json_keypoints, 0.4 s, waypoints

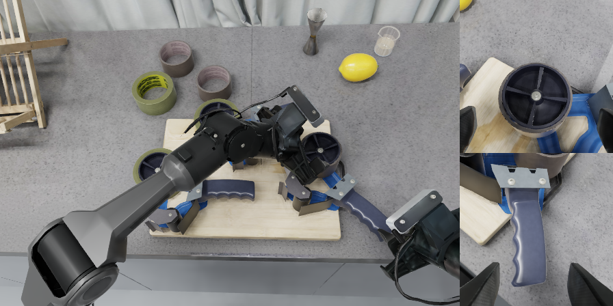R 184 -250 120, 57 26 -78, 59 -80 16, 51. L 333 -113 121, 33 -61 -72, -88 -48 1, 96. Camera -3 -19 722, 47 7 -88, 3 -100 -7
{"right": {"points": [115.7, -282.1, 213.7, 163.0, -222.0, 114.6, 204.8, -278.8, 125.7]}, "left": {"points": [294.4, -39.0, 207.0, 282.5, -140.5, 121.3, 384.3, -84.5, 119.7]}}

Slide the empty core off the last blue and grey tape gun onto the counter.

{"right": {"points": [125.5, -285.3, 209.4, 168.9, -219.6, 112.1, 211.3, -277.3, 118.5]}, "left": {"points": [294.4, -39.0, 206.9, 282.3, -140.6, 121.2, 384.5, -84.4, 119.6]}}
